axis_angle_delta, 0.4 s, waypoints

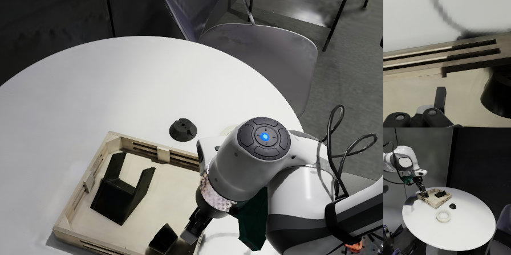R 495 59 98, 29 -5 -96, 23 97 2, 69. Camera 385 450 884, 19 -61 -77, -95 -30 0

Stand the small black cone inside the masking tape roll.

position: 2.6 2.1 -0.4; rotation: 0.89 -0.14 -0.42 7.3; gripper: 6.8
